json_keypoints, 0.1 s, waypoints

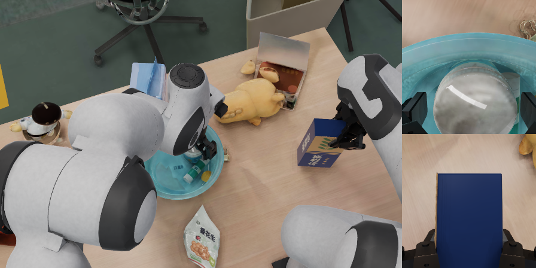R 255 -380 188, 14 34 -93, 92 -39 0, 38. L 393 -84 55, -3 -1 -100, -88 -47 3, 80. Camera -88 71 1219, 39 -15 -91, -35 -94 0
{"right": {"points": [238.2, -421.2, 299.8, 228.7, -368.9, 188.4, 282.0, -391.6, 188.3]}, "left": {"points": [396.5, -83.6, 175.0, 349.1, -107.6, 56.4, 437.4, -61.2, 53.7]}}

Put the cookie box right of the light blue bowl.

{"right": {"points": [229.6, -423.3, 285.2, 235.3, -381.8, 172.3, 253.9, -389.0, 172.4]}, "left": {"points": [392.8, -84.1, 179.1, 349.4, -108.6, 59.0, 437.1, -60.5, 59.2]}}
